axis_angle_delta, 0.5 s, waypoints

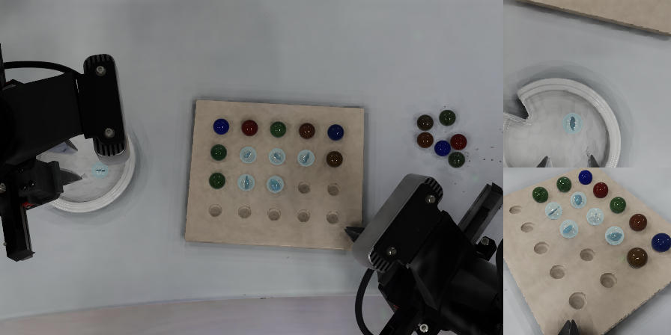R 313 -79 16, 55 68 -49, 78 -63 0, 0. L 374 156 45, 9 -40 -91, -98 -19 -1, 22. Camera 162 6 691, 30 0 -95, -3 -100 -1

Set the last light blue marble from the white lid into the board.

right position: -0.2 -0.2 -0.4; rotation: -0.52 0.82 -0.24 1.3
left position: 0.3 -1.9 -2.5; rotation: -0.82 0.08 -0.56 1.0; gripper: 2.1
